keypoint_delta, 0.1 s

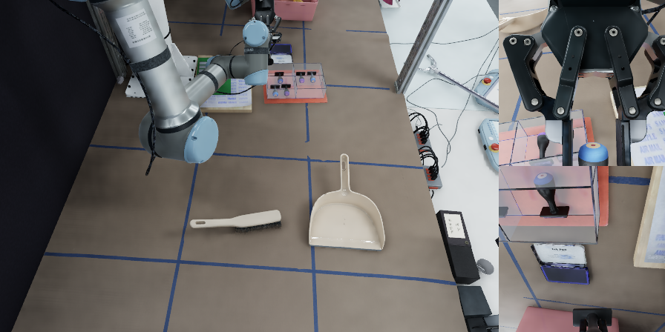R 66 822 1162, 14 63 76, -99 13 8, 38. L 72 840 1185, 4 67 -74, -99 13 7, 15. Camera 1000, 1 82 57, 100 -1 0

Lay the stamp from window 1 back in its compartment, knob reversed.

R496479474506501497497502498 L500500500515498499486502501
